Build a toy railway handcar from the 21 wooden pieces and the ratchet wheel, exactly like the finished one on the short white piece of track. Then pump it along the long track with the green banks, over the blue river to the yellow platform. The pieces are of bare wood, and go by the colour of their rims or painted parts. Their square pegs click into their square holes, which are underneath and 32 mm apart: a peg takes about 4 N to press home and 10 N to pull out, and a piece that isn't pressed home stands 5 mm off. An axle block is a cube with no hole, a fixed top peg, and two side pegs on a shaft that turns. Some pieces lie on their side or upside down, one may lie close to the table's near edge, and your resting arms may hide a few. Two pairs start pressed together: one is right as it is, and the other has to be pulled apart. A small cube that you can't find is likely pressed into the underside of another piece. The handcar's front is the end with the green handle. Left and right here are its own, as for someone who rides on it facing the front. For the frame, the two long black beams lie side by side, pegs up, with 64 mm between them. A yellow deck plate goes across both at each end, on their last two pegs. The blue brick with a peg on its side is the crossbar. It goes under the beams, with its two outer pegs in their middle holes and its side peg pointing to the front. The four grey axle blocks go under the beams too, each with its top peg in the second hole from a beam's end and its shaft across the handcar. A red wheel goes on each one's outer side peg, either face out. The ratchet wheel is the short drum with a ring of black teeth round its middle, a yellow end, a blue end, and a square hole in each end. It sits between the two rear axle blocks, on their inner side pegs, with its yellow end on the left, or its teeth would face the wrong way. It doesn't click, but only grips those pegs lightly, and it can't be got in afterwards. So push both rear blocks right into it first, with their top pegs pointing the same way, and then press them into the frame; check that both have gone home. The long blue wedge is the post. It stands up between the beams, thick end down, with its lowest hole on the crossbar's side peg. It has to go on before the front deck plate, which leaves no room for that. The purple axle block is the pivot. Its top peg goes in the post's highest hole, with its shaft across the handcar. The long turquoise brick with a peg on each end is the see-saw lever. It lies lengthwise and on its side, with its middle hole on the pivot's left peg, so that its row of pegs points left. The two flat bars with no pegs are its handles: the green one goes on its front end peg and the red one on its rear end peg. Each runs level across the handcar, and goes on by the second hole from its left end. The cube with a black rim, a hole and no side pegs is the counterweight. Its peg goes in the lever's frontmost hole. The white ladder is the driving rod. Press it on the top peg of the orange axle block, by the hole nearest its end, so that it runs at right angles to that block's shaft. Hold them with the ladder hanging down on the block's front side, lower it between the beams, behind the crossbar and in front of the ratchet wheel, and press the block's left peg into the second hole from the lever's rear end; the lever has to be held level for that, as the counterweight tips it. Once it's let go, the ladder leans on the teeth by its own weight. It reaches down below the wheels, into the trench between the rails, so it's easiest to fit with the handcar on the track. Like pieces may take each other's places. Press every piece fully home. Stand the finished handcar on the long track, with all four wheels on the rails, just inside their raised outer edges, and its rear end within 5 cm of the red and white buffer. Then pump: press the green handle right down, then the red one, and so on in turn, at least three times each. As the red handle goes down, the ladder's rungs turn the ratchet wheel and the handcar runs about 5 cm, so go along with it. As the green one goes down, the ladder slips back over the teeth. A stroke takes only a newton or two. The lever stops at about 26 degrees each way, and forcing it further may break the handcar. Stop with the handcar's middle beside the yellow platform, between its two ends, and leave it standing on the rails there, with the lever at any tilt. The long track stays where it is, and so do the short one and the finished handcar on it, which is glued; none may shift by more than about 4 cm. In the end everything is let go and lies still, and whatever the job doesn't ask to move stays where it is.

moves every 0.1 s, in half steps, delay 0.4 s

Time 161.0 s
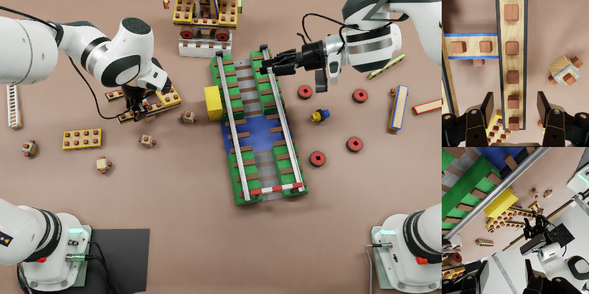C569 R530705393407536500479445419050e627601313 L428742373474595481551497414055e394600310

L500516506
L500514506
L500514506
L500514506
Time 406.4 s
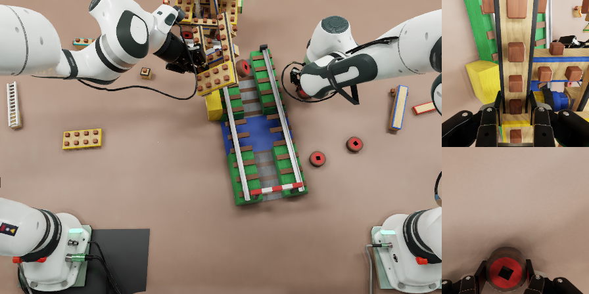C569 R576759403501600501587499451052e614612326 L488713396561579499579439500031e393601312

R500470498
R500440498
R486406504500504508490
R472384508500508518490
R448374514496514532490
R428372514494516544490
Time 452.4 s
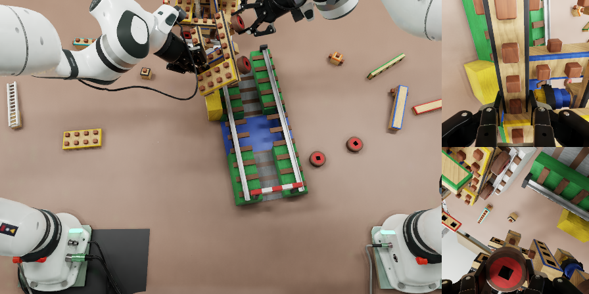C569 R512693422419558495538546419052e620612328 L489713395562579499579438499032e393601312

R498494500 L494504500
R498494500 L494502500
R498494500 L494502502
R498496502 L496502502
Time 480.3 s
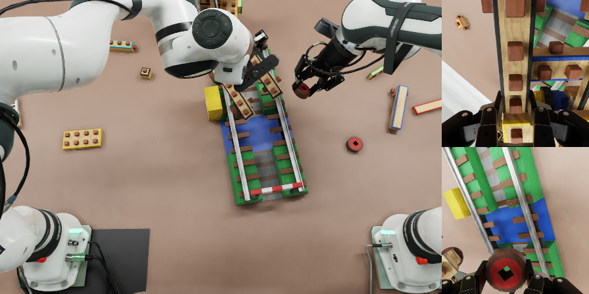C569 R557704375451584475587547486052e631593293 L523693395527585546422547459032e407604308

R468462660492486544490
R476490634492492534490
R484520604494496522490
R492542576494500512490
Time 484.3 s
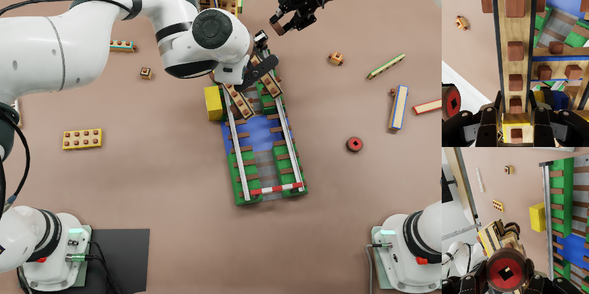C569 R539685412424551459557582496052e628614332 L523693395527585546422547459032e407604308

R468518488
R458524484
R456526482
R460522484
R472512490500500506490
R478506494500500508490
R480504496500500508490
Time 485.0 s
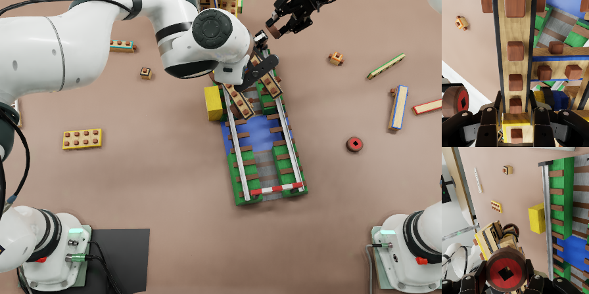C569 R536687410425552459558581496052e627614332 L523693395527585546422547459032e407604308

R478502498500500508490
R476502498500502508490
R474502496500502508490
R474502496500500508490
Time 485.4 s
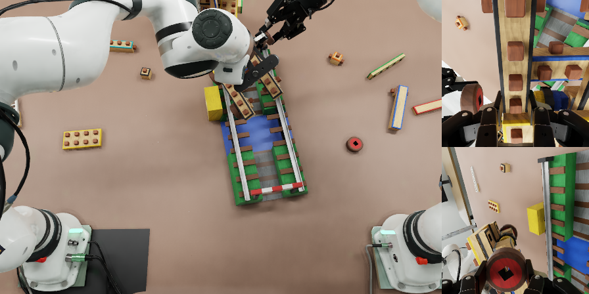C569 R533691408426553459559580496052e625614332 L523693395527585546422547459032e407604308

R476500496500500510490
R478498498500500510490
R482496502500502510490
R486494502500502508490
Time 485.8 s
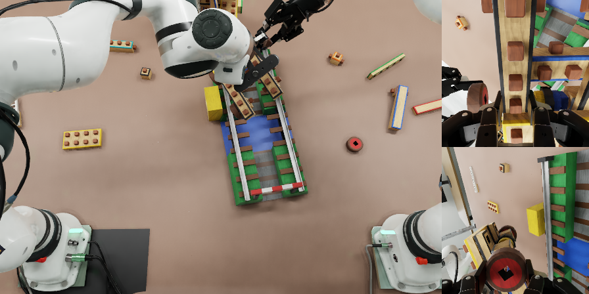C569 R531692407426553459560580497052e625614331 L523693395527585546422547459032e407604308

R486492504500502508490
R486492502500500508490
R486492502500500508490
R490494502498500508490
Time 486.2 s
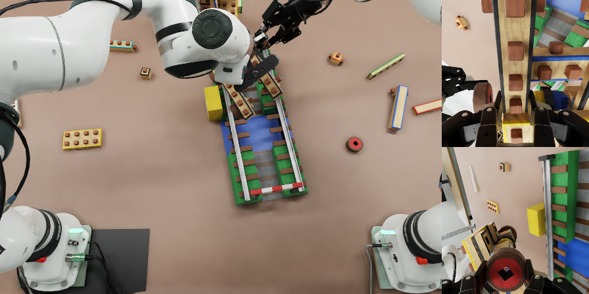C569 R530693406426553459559580497052e625614331 L523693395527585546422547459032e407604308

R494496504498500506490
R498500504
R500502504
R502502504
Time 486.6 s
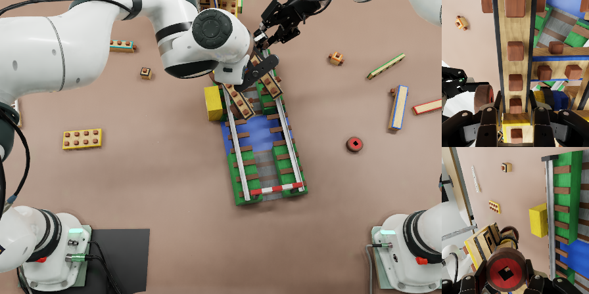C569 R529692406425552459558581497052e624614331 L523693395527585546422547459032e407604308

R502502504
hold
hold
hold
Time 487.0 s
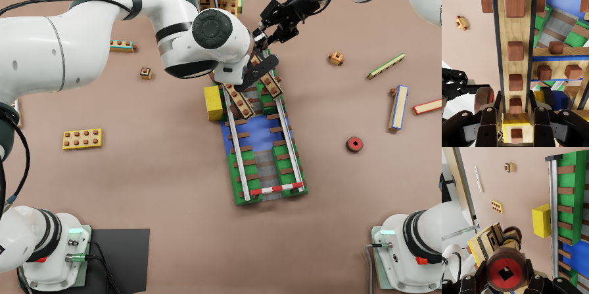C569 R528692406424551459557582497052e625614331 L523693395527585546422547459032e407604308

R498498500
R498496500
R498496502
R498496502
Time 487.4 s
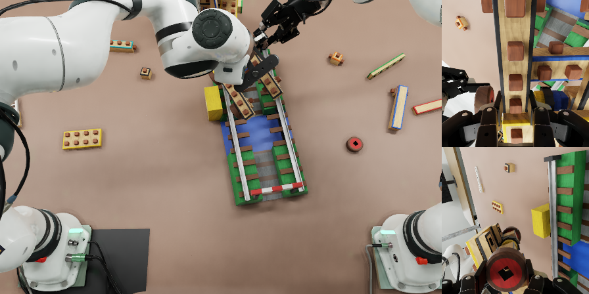C569 R528692407424550459556583496052e625614332 L523693395527585546422547459032e407604308

hold
hold
hold
hold
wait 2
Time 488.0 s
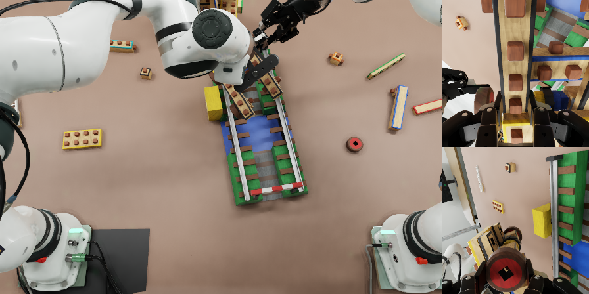C569 R528692407424550459556583497052e625614332 L523693395527585546422547459032e407604308

hold
hold
hold
R500502498
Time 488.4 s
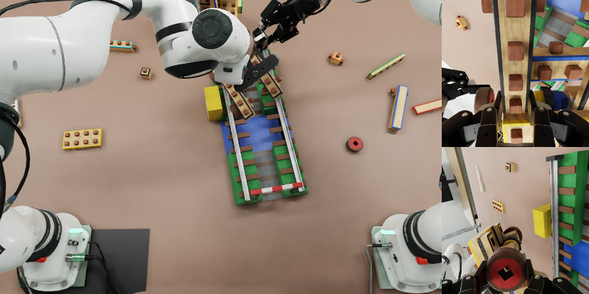C569 R528692407424550459556583497052e625615332 L523693395527585546422547459032e407604308

hold
R500504494
R500504492
R498504492
R498506492
R498506492
R498506492
R498506494
R500504494
R500504494
R500504494
R502504496
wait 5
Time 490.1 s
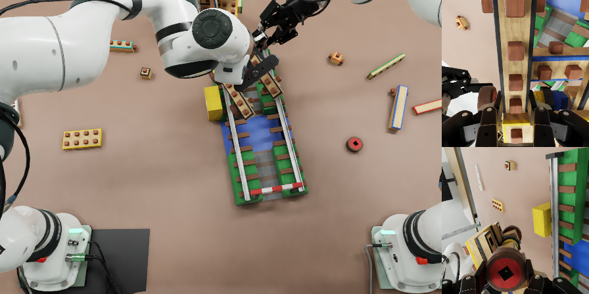C569 R527693406424550458556583496052e625615332 L523693395527585546422547459032e407604308

hold
hold
R500496498
R500496498
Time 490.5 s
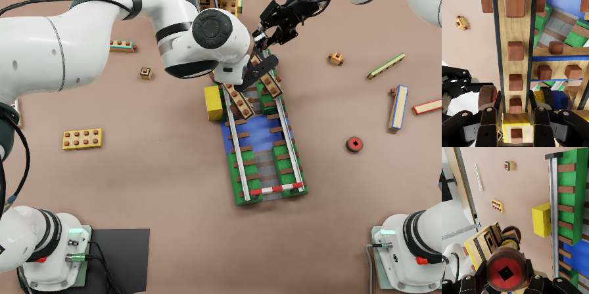C569 R527693406424550458556583496052e625615332 L523693395527585546422547459032e407604308

R500496498
hold
hold
hold
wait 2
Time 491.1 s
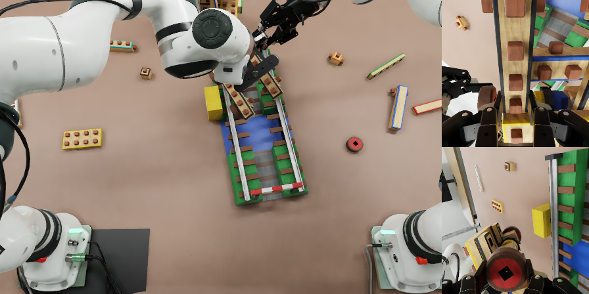C569 R528693406424550459556583496052e625615332 L523693395527585546422547459032e407604308

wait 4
R498500502
hold
hold
R498502502
hold
R498502500
R496502500
R496502500
R496504500
R496504500
R494506500
R494506498
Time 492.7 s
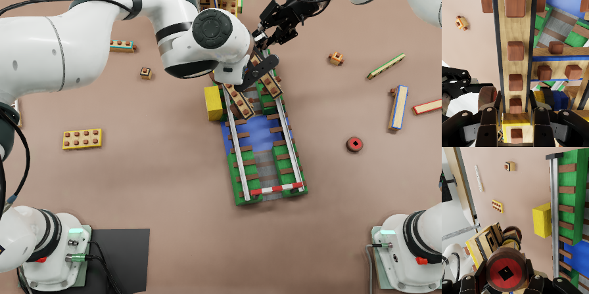C569 R527692406424550459556583496052e624614332 L523693395527585546422547459032e407604308

R492506498
R492506498
R492506498
R494506500
R496504500
R498504500
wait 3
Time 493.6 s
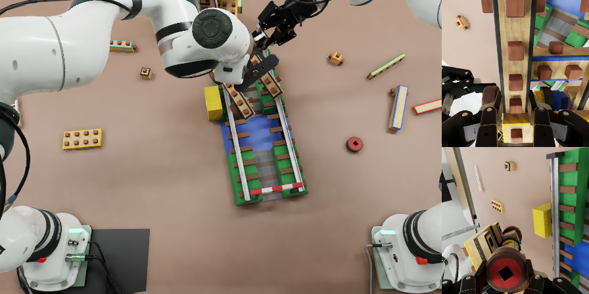C569 R526693405424550459556582496052e624614332 L523693395527585546422547459031e407604308

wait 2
R492506496 L502498500
R486508492 L502494500
R482510488 L506490500
R480510486500496500490 L508486500
R480508484498494500490 L512482502502500496490
R480508482498492500490 L516478504
R482508484496494502490 L516476504504502494490
R482506484496494504490 L514478504504502494490
R484506484498496504490 L516478504504502494490
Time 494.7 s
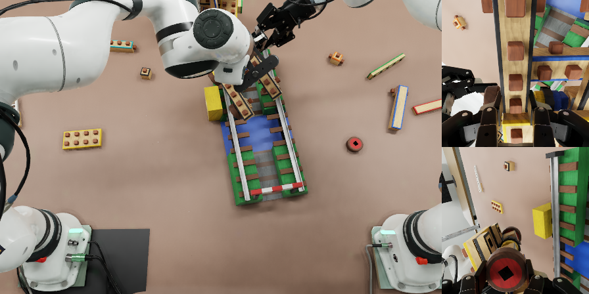C569 R525694405424550459557582496052e624614331 L522694395526585546422546458031e407604308

R484506484 L516478504504502494490
R484506484500496502490 L516478504504502494490
R484506484 L516476504504502494490
R488504490 L512482504502502496490
R492502494 L510486504
R492502494 L510486504
R496500498500498500490 L506490504
R500498502 L504494502500500498490
R504496504502500500490 L504496502
R508496506 L502498502
R506496506
R506496504
R506496504
R506498504
R506498504
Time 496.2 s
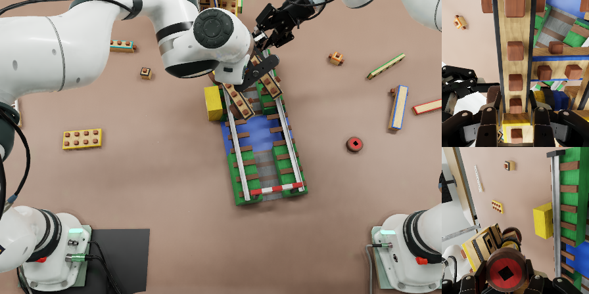C569 R525694405424550459556583496052e624614332 L522693395526585546422546458032e407604308

R506498504
R506498504
R506498502
R504500502
R504500502
L500504498
L498504498
L498504496
R502502500500498500518 L498504496
R502502500500498500518 L498504496
R502502500500498500518 L498504496
R502502500500498500512 L496506498
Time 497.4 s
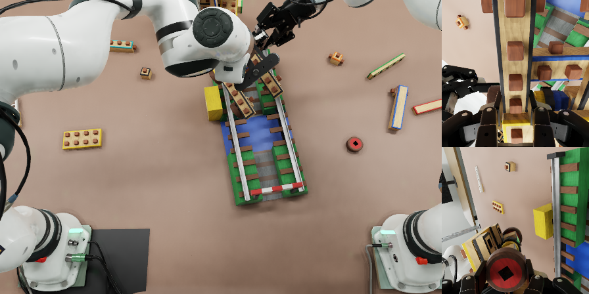C569 R525693405423550460556583496052e624614331 L523693396527585546422547459032e407604309

L490508500
R498500496 L488508504
R496500496 L488508504
R496500498 L488508504
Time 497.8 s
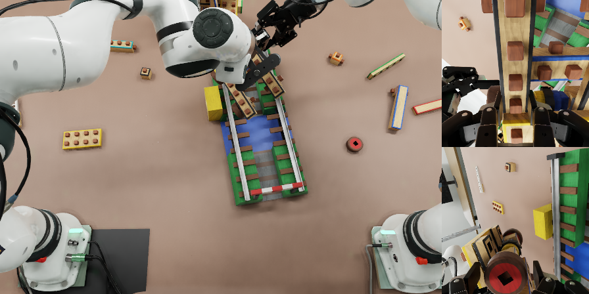C569 R526693405423550460556583496070e624614331 L524692395528584546422548459032e407604308

L490506504
L492504502
L494502500
R524486510498502498500
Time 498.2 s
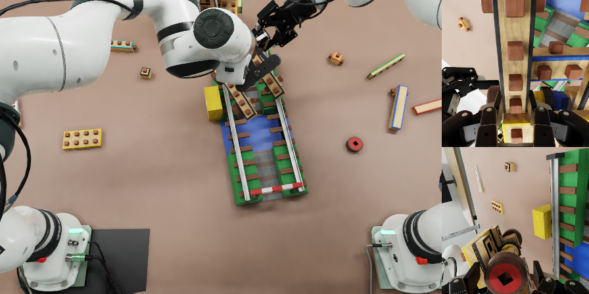C569 R526694405424550459556583497070e624614331 L524692395527585546422547459032e407604308

R546472518
R568486504500504490500
R580506484500508482500
R584524460502510474500
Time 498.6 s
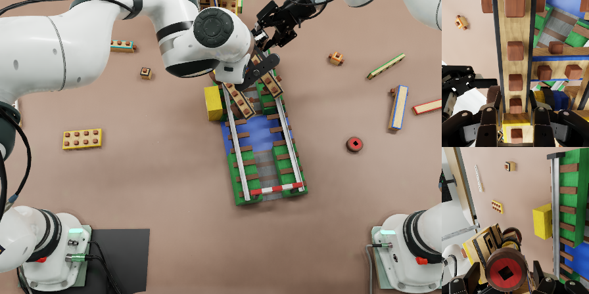C569 R526694405424550459556583497070e624614332 L523693395526585546422547458032e407604309

R564522450500508476500
R564526440502512472500
R568530438504514470500
R578538434506516466500
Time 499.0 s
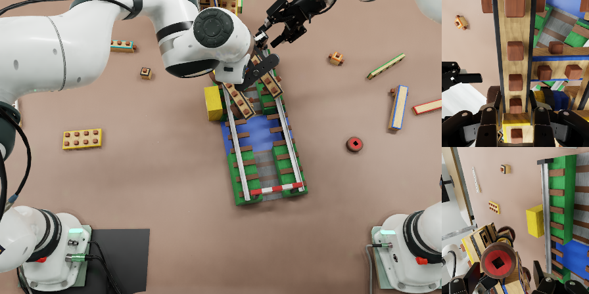C569 R534694408425553459558581497070e626614331 L523693395526585546422547458032e407604309

R568530440506514472500
R570530438506516470506
R574532436506516470506
R580538432508518466505
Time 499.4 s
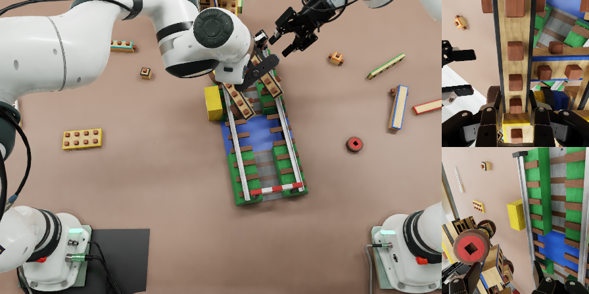C569 R542699402431561461567574497070e628609326 L523693395526585546422546458032e407604309

R568528440506516472500
R570528438508516472500
R574530438508518472500
R582536434510518470500
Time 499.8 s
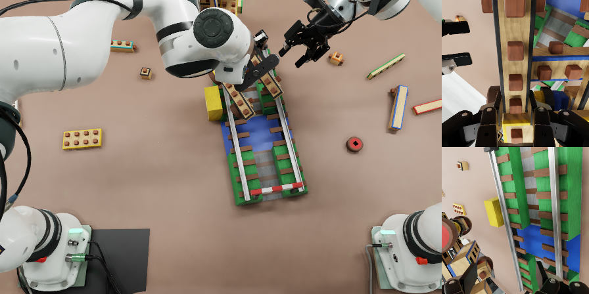C569 R551705396438569464575566497076e629604319 L523693395526585546422546458032e407604309

R570528440508516474500
R572526438508518474500
R576528438510518474500
R582532434512520470500
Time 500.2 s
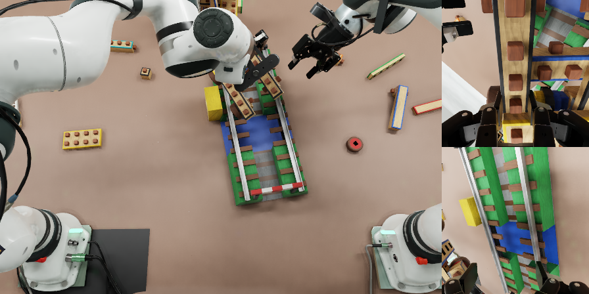C569 R560712390445577468583556495076e630600313 L523693395526585546422546458032e407604309

R570524440510518476500
R572524438510518476500
R576526436512518474500
R584532434512518472500
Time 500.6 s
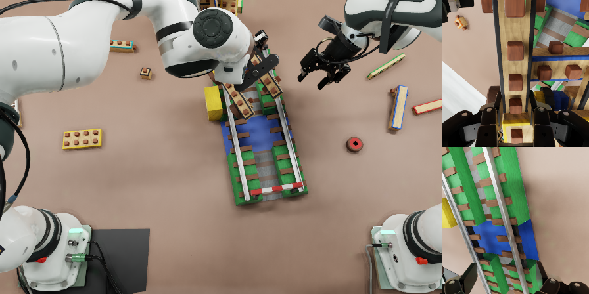C569 R568718384454584472588546493076e631597306 L522693395526585546422547458032e407604308

R570524440512516478500
R570522438512518478500
R574524438514518476500
R582528434514520474500
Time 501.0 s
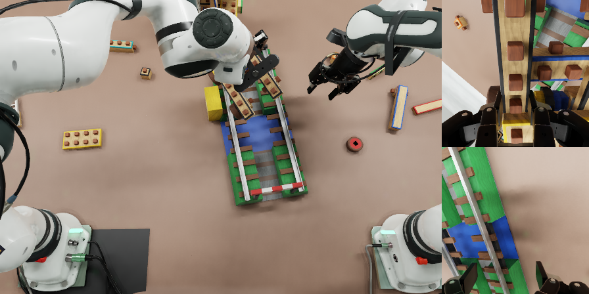C569 R577724378463590477593536490076e631595300 L522693395526585546422546458032e407604308

R568522440514518478500
R568522436514518478500
R572524436516518478500
R580528434516518476500
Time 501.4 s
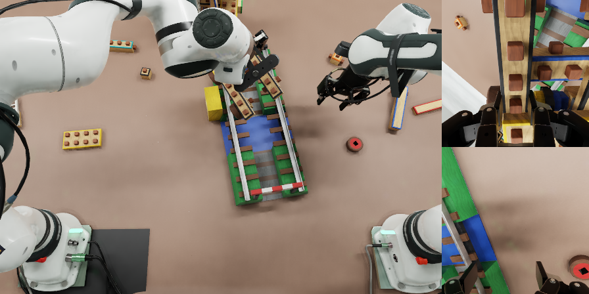C569 R587730372472594482596526487076e632593295 L522693395526585546422547458032e407604308

R570520442516516480500
R574522440516516480500
R578520444518518480500
R580520444518518480500
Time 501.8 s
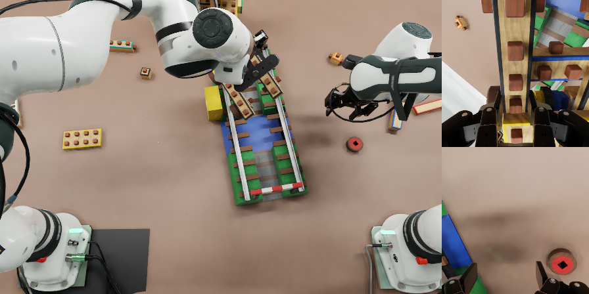C569 R595737366482597487597516483076e633592290 L522693395526585546422547458032e407604308

R576518448516518480500
R562508458514514486500
R548508468512512490500
R538510478512510494500
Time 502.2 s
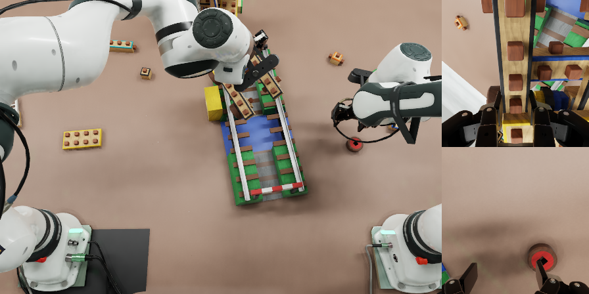C569 R603742359491599492598507480076e633592287 L522693395526585546422547458032e407604308

R534512482510510494500
R530516482510510494500
R526518484508510496500
R524520484506510496500
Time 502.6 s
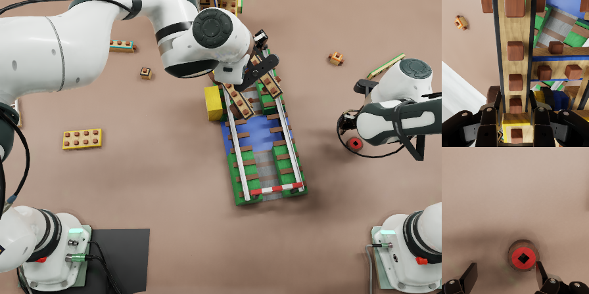C569 R609747355497600495597501477076e632592285 L522693395526585546422547458032e407604308

R522522484506510498500
R522524486504510498500
R520522486504508498500
R520516488504508498500
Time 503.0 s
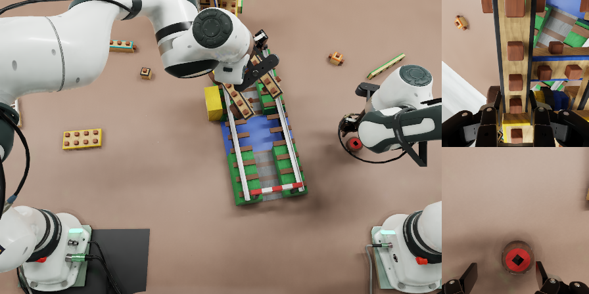C569 R610748354499600498597500476076e632592286 L522693395526585546422547458032e407604308

R518510488504508498500
R516506490504508498500
R516502490504508500500
R514502490506508500500
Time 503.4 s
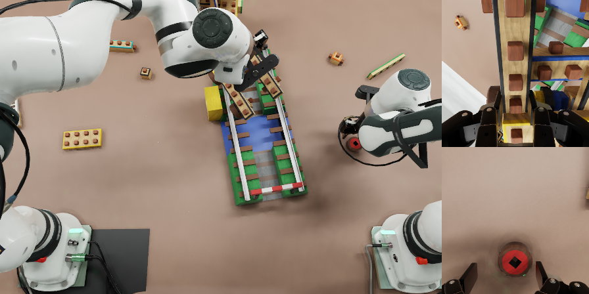C569 R611751353500600498597500476076e632592288 L522693395526585546422547458032e407604308

R514502490504508500500
R512500490502506500500
R508496494
R506494500
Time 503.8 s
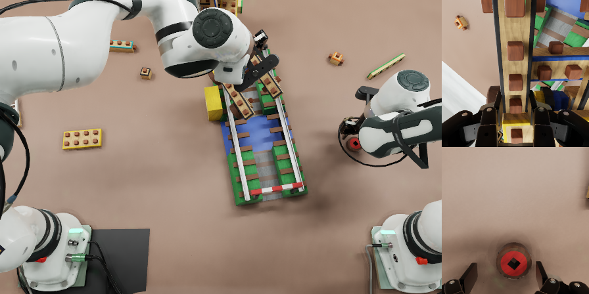C569 R612752353500600499597499475076e632592290 L522693395526585546422547458032e407604308

R504492502
R502492502
R500492502
R500492500
